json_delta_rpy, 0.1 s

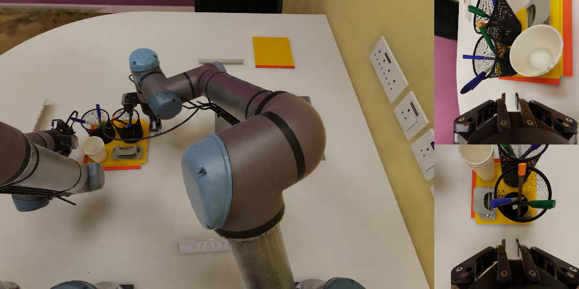R 560 183 57, 0 3 -100, 100 6 0, 26. L 526 482 49, 64 2 -77, -77 -4 -64, 26. Camera -10 5 857, 53 -3 -85, -2 -100 3

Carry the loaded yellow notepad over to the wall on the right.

{"right": {"position": {"x": -0.1, "y": -0.3, "z": 0.3}, "grip": 0.29}}
